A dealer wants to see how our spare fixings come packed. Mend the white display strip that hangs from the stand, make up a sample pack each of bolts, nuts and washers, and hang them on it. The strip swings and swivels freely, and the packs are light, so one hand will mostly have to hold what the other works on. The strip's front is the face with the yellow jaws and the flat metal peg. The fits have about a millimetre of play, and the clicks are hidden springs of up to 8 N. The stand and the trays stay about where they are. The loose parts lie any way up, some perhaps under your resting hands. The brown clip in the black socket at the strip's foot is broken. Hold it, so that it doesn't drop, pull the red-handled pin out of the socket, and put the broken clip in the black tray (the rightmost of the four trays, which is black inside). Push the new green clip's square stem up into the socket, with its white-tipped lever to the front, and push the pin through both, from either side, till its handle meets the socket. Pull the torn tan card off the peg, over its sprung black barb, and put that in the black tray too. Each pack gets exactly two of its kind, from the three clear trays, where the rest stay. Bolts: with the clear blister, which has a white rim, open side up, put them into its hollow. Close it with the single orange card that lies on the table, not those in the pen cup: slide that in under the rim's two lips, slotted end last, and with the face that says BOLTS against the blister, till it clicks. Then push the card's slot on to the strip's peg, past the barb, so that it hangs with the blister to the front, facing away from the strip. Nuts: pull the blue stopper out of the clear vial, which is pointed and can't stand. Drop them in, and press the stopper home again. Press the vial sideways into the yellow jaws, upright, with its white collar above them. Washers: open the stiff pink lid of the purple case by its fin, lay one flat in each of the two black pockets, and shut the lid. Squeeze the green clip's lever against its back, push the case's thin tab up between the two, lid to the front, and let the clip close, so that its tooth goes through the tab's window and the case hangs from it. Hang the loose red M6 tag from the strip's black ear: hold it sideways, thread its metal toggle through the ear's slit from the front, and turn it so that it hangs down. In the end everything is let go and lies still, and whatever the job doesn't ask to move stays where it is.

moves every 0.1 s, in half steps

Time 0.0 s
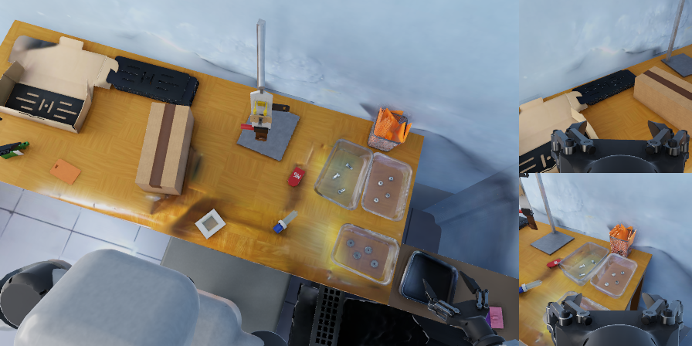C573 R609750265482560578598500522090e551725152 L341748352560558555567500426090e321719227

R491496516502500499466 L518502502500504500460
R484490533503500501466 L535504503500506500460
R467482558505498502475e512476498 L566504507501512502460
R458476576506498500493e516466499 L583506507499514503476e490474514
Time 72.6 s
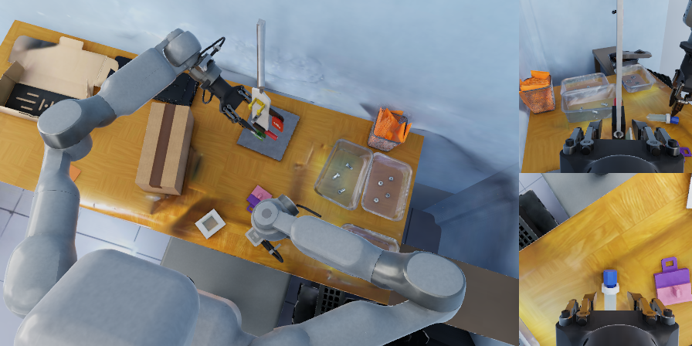C573 R518808303512599512431500573047e584698255 L503769365572545448441502420046e392717336

R509548501499498498500 L497504499e499482504
R507540502 L497504499e499480504
R504532499 L494508500
R502520499 L496504499
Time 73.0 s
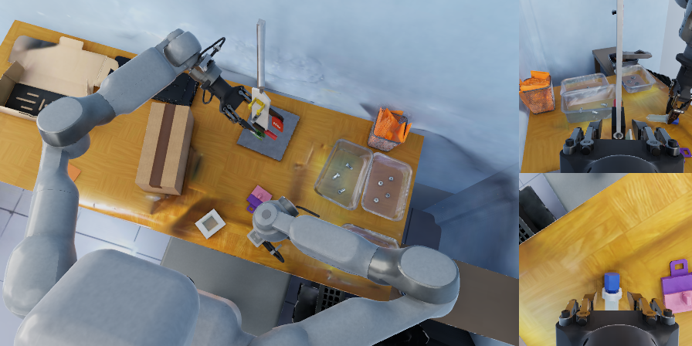C573 R519815303513598512431500572047e583700257 L503769365572545448441502419046e392715337

R502514499 L497504499
R500508500
L497502499
L497502499
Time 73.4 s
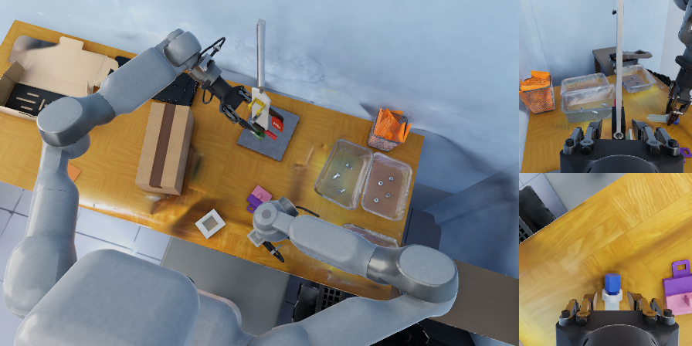C573 R519816303513598512431501572047e583700257 L503769365572545448441502420046e392715337

L497504499
L497504499
L497504499
L497504499
L497504499
L497502499
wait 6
R500500500500500500460
R500500500500500500460
R500500500500500500463
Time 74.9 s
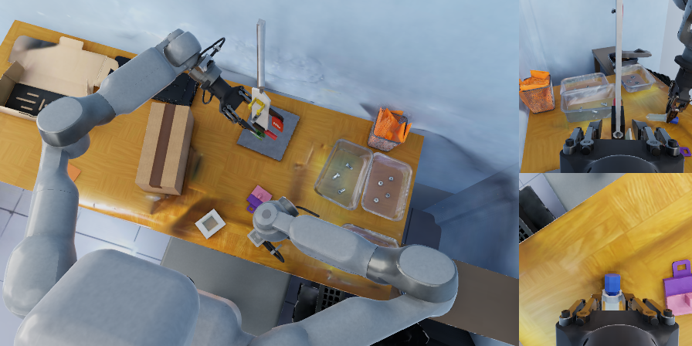C573 R519816303513598512431501572029e583700257 L503769365572545448441502420046e392715337

R500500500500500500472
R500500500500500500472
R500498500500500500472
R500482500 L486492509500498500500
R500464500 L473484520500494500500
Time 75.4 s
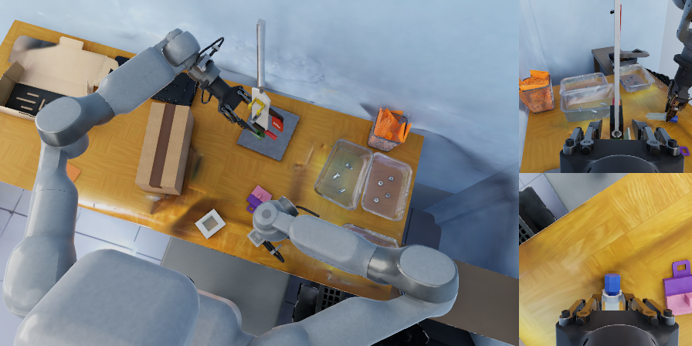C573 R519814303513598511431501572029e583699256 L501768365573545448441502419046e390714336

R501436504501506508490 L453466529500488500500
R506420506501510515490 L443454530499486498500
R517430513504526530490 L438432492496480489500
R522448516503538546490 L439420453493474481500
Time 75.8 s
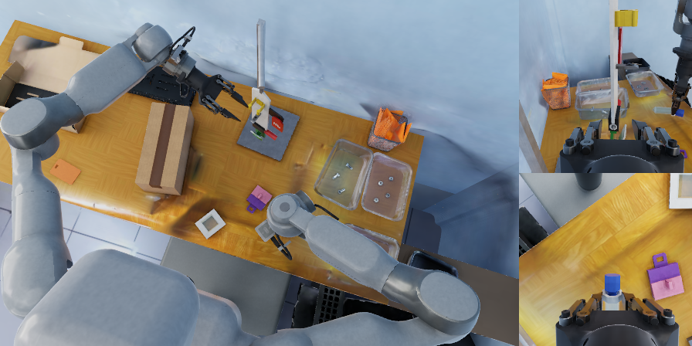C573 R518802303497599510439490579029e588696242 L489758369582541459454503411046e373711332

R534462514501544552490 L469448403492472477500
R539466516503546552490 L510482370492472475500
R541468514501546552490 L542520350490480478500
R537470510499546553490 L552534363492482482500e451556445
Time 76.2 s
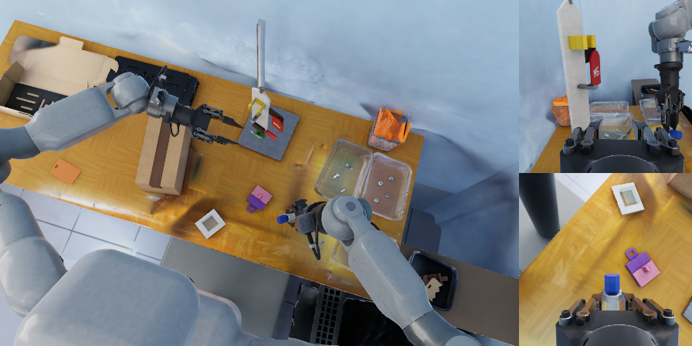C573 R521796305467593514467474591029e591698218 L489754352593527476473505404046e349714319

R540470512499546553490 L561548377492484484500e480566460
R537472508499544551490 L563554389490484484500
R537474508499544551490 L570562402492486488500
R534476507499544553490 L575568404494488489500
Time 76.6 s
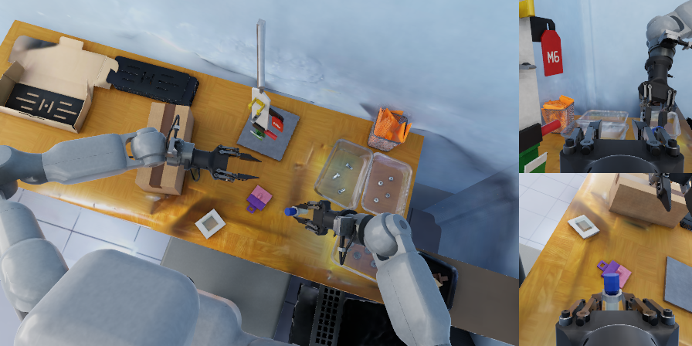C573 R526787309437571531512469594029e589699201 L504767331598515489488503401046e349729313

R535480505497542552490 L576572413494490489500e546590486
R535480503497542552490 L575576417493492492500e554598477
R531478504499542551490 L569564436493490492500
R530480502497542552490 L561552449496490493500
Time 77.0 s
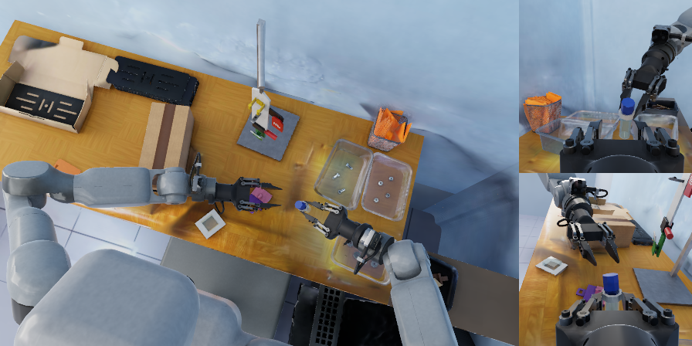C573 R531780311426544551548481585029e587699194 L519780316600508496495501400046e359745311

R525484500497534546490 L552540467497494497500
R523488499497530539490 L549528477
R517490500498524530490 L538514493e533532491
R512494498498518524490 L528510497e524526490
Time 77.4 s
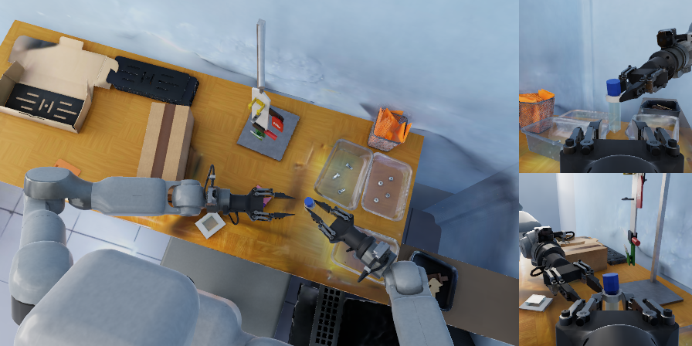C573 R535777312428527565566496575029e586698192 L527784312600507497497500400046e366752310

R508496499500512517490 L518506502
R506498498498510513490 L513504502
R504498499499506509490 L507504502
R500498500499504504490
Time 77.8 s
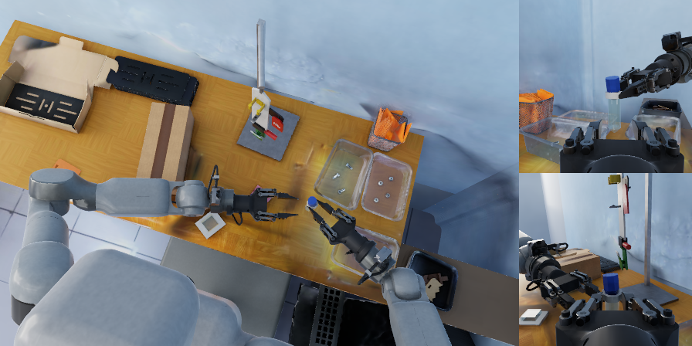C573 R537776313431520570572503570029e586698192 L529784312600507497497500400046e369753309

hold
hold
hold
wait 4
L511500502
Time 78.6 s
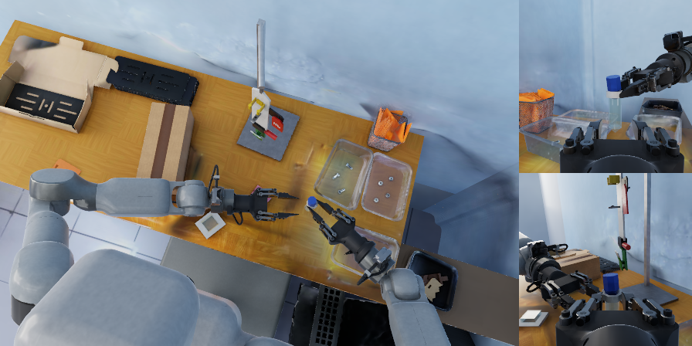C573 R536776313431520570572504569029e586698192 L530785312600507497497500400046e370754309

L524502502
L535500503
L537500504
L531500504
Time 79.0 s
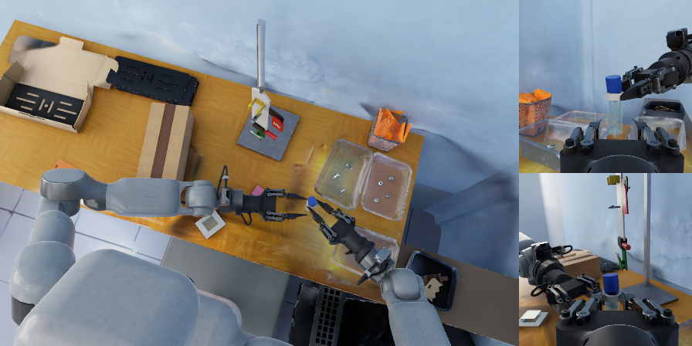C573 R536776313431520570572504569029e586698192 L536785312600507497497500400046e375756310

L522502503
L512502504
L508500504
L503498503
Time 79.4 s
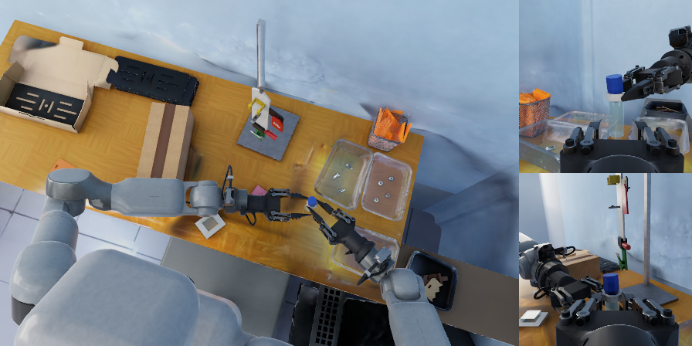C573 R536776313431520570572504569029e586698192 L539786312600507497497500400046e377757310

hold
hold
hold
L501498502501500502460
L500498500501500502460
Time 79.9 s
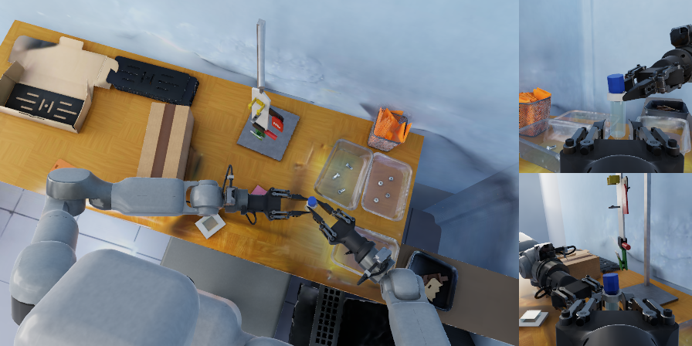C573 R536776313432520570572504569029e586698192 L539786312600508497497500400029e378756311

L499498498500500500465
L500498500500500500479
L500498500500500500479
L499498498500500500479
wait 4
R501500497500500500516
R501500497500500500516
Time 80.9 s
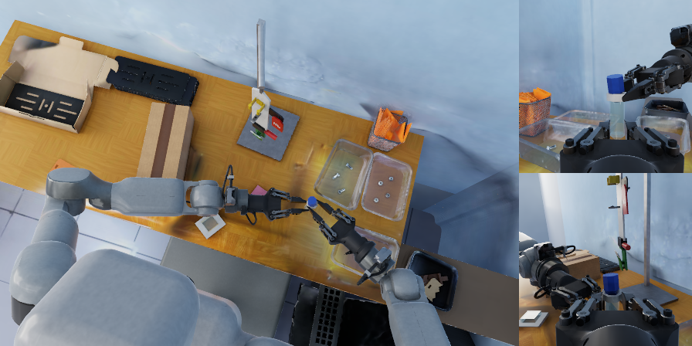C573 R536776312432519570572504569034e586698191 L539785312600508497497500400022e378756311

R514496487500500500514
R523494475500498500505
R541488471494494489500
R549482470490488478500
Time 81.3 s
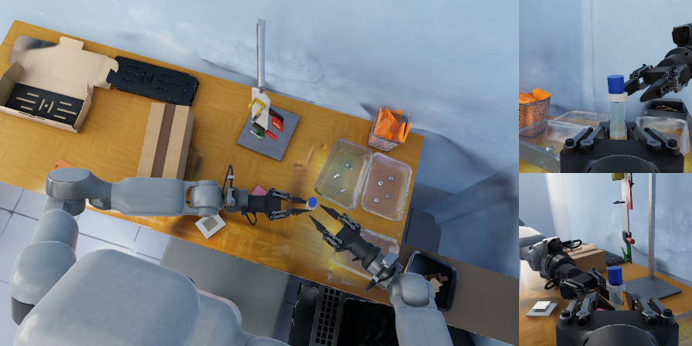C573 R540776306429526565569505573043e585697188 L539785312600508497497500400022e378756311

R548470486486478465500 L497512503500504506490
R539472497481472458500 L494522502502506512490
R523464517482470455500 L491536505504510524490
R510472522480468454500 L489548499504514530490
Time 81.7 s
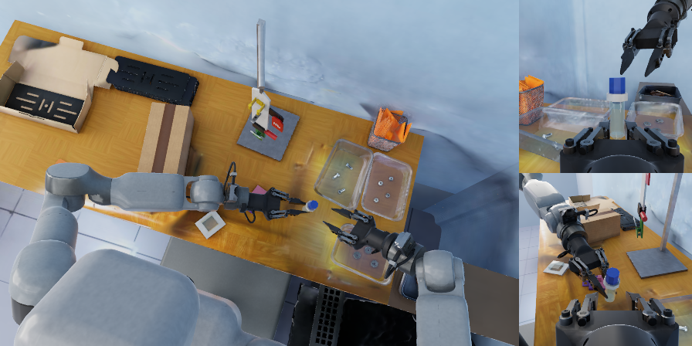C573 R547774304430557544554500584043e584698186 L538791312598520491491500400022e378753314

R493474530480464454500 L491538505505512526490
R486478534480464454500 L492532503503510522490
R476486536478464455500 L496522499501508516490e511496507
R472492535479464457500 L498516501501504510490e509500501
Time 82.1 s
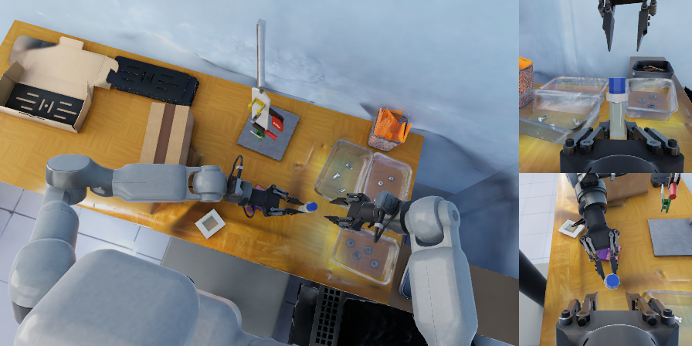C573 R546773307446583516533503594043e589698204 L536797312593534486484501401022e380750318

R471496531481466462500 L500510500500502506490
R473500526484470465500 L499510496
R477506520486478473500 L502502499
R478510516488482479500
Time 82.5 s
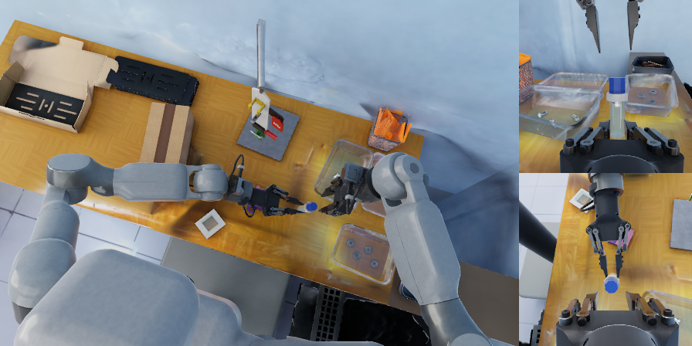C573 R542774311465594498518509598043e591696223 L535798312592536485484500401022e381750318

R484518510494488487500e496470550
R485520505499494496500e496472525
R496514499
R496508501
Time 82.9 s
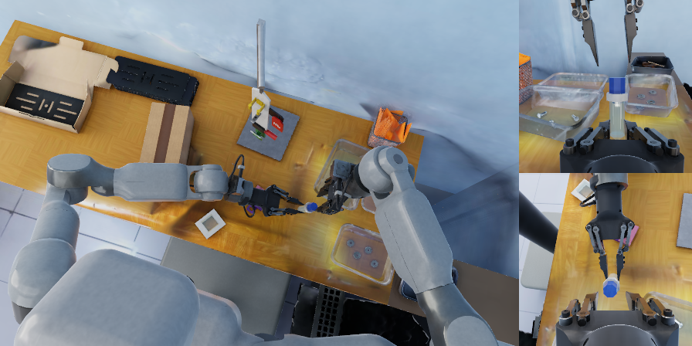C573 R540777312468595495515510598043e590692229 L536798312592536485484500401022e381750318

R496504501
hold
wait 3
R499504498504500505500
R499506498508502510500
